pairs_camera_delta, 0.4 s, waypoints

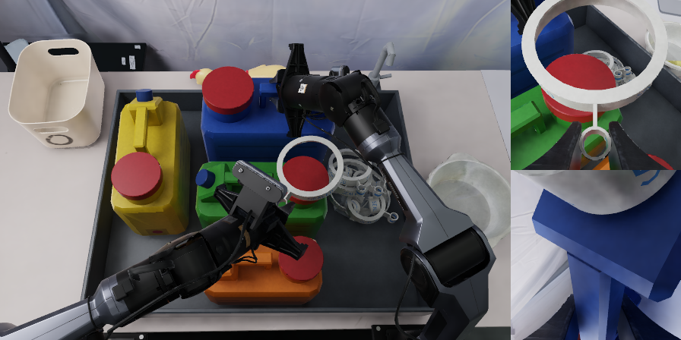R 43 -155 768, -41 -21 88, -1 97 23, 25. L 43 56 642, 55 -25 80, 77 53 -36, 18. Camera 920, 1 -42 -91

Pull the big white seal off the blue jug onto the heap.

R: rotation rx=+0.0 ry=+0.0 rz=+0.1 grip=-25 | L: position x=+147 y=+33 z=+59 rotation rx=+0.0 ry=+4.1 rz=-3.7 grip=-18
